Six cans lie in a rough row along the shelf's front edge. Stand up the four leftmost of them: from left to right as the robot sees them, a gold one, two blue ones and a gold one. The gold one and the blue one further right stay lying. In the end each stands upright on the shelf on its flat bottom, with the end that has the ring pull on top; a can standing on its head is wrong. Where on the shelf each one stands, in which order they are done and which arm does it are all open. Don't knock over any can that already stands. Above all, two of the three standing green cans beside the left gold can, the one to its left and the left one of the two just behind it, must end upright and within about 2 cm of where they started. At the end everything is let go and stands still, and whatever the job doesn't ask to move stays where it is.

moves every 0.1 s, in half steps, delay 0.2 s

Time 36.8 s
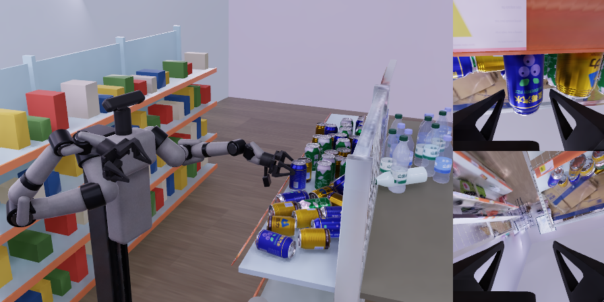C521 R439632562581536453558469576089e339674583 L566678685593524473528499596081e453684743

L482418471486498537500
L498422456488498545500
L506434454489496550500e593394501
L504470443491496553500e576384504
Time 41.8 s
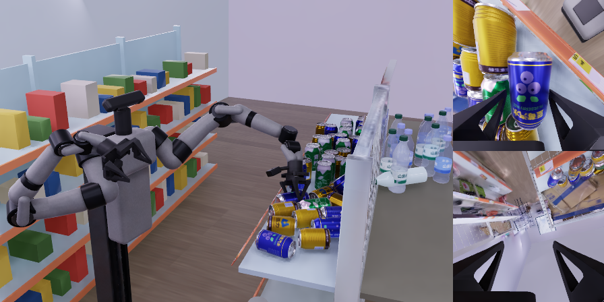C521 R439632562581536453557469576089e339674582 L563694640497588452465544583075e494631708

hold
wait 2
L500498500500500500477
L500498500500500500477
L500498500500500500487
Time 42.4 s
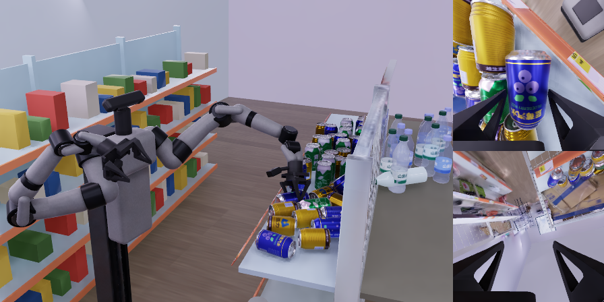C521 R439632562581536453557469576089e339674582 L563694640497588452465544583066e494631708

L500498500500500500487
L500498500500500500487
L500478500
L500460500
L500426500499508487490
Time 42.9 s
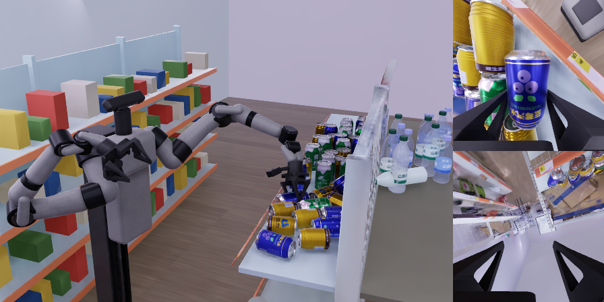C521 R439632562581536453557469576089e339674582 L563694641497588453465543583066e494630708

L499398498496516474490
L500398504494526461490
L500406504491534451490
L496444509490534450490
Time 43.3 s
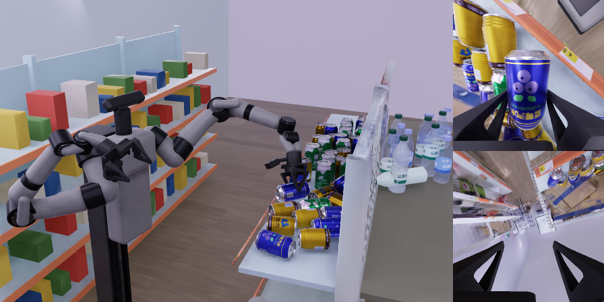C521 R439632562581536453557469576089e339674582 L563680643506589454480546586066e491627713

L495472515490530450490
L495490518490526450490
L497490518487524446490
L499490522486518445490
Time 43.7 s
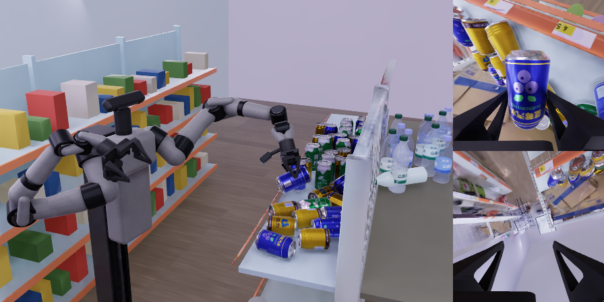C521 R439632562581536453557469576089e339674582 L562674646526581447519550585066e486633725

L499490522488512444490
L498490523491508444490
L498488523493506443490
L499486522496502441490
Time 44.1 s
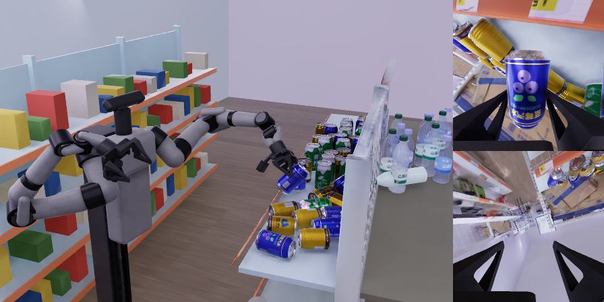C521 R439632562581536453557469576089e339674582 L562674649546565439545542579066e479647735

L499488522498500440490
L497494518502500440490
L497502521503496441490
L495510515504496457490
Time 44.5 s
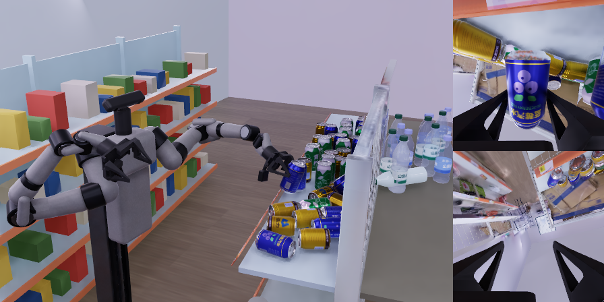C521 R439632562581536453557469576089e339674582 L563674654569537438561515578066e468661743

L495516508503498472490
L499500503499500484490e490522504
L497492499498502494490e496518500
L501464497496500493490
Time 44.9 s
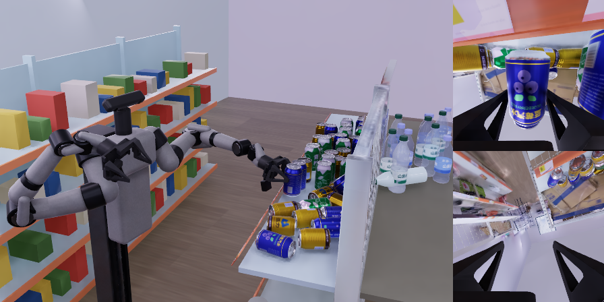C521 R439632562581536453557469576089e339674582 L562681656576524440562500579066e463667745

L507448496496500486490
L502470496497500492490
L499484498
L499484498
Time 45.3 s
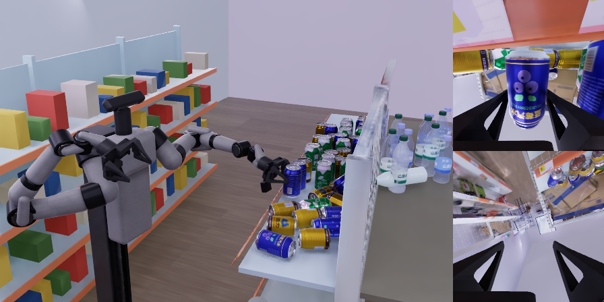C521 R439632562581536453557469576089e339674582 L562679656576523440562500579066e462669745

L502488499
L502492499
L500492500
L500494500
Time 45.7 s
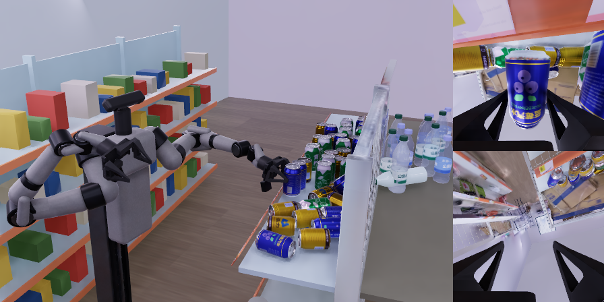C521 R439632562581536453557469576089e339674582 L562678656576522439562500578066e462669745

L500496500
hold
hold
L500514500
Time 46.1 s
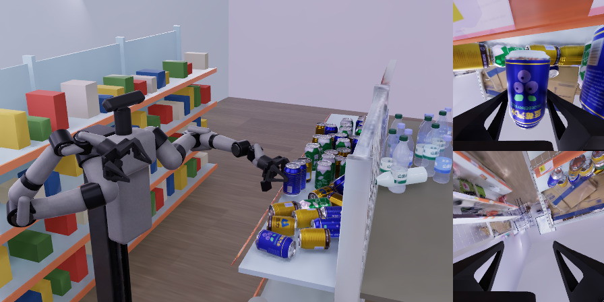C521 R439632562581536453557469576089e339674582 L562677656577521439562500578066e462669745

L500530500
L500536500
L499530503
L501512502e499514498
L501508502e498516497
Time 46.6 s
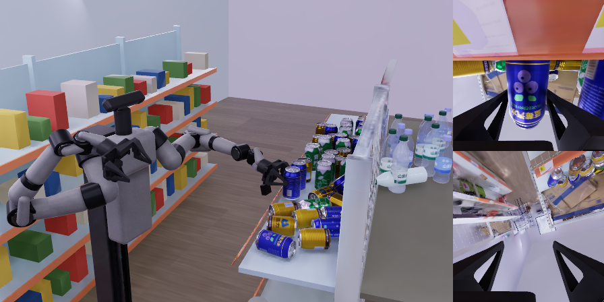C521 R439632562581536453557469576089e339674582 L562681656577521439562500578066e462669745

L500500500500500500517
L502488499499500498517
L499498498500502500513
L496514500
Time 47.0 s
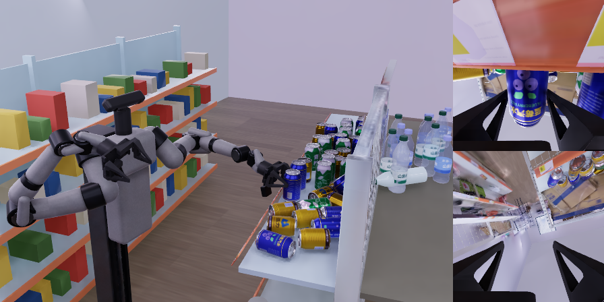C521 R439632562581536453557469576089e339674582 L563681656577520440562499579079e462671745

L497518502
L496512500
L498510501
L486488511
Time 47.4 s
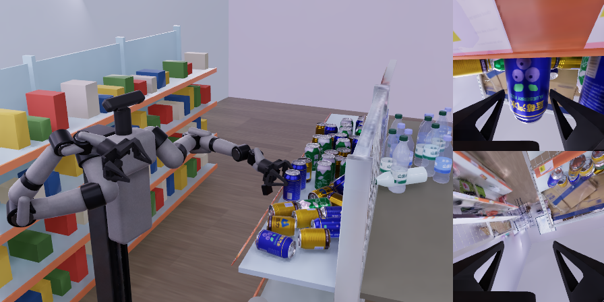C521 R439632562581536453557469576089e339674582 L562681656577520440562499579081e461671745

L472466520
L472432520
L478422514
L485422495498498511500
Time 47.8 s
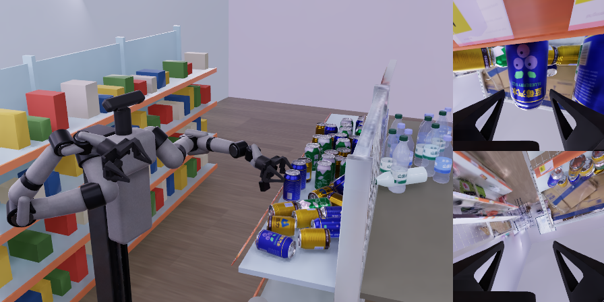C521 R439632562581536453557469576089e339674582 L559675659577521440562499579081e459673745

L489426476497494518500
L484456453500488533500
L477478434501484547500
L471492421506478551500
